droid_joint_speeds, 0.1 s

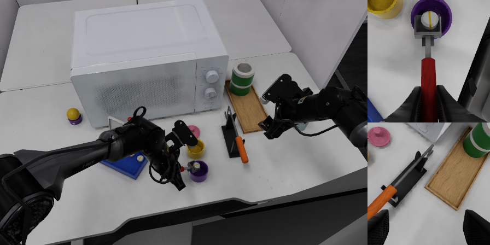R joints -5 58 -41 17 43 -51, 267 -283 202, 55 17 -82, 55 -81 20, 72. L joints -55 101 -65 -7 46 21, 206 1 107, 7 -22 -97, -94 -35 1, 14. Camera -142 37 796, 58 -12 -80, -19 -98 0

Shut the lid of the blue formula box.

[0.00, 0.00, 0.00, 0.00, 0.00, 0.00, 0.28, -0.06, 0.25, -0.49, 0.10, 0.55, -0.16, 1.00]
